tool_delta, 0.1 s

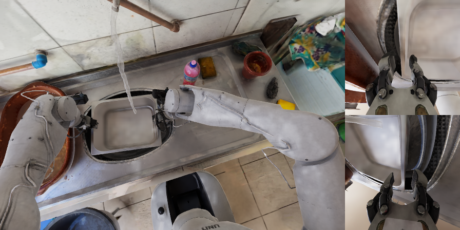R -63 694 164, -40 91 -6, 90 41 13, 49. L -380 693 142, -5 100 0, 99 5 13, 34. Camera 819, 0 96 28, 100 0 0

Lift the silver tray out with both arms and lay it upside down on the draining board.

R499500517500500500495 L498500518500499500495
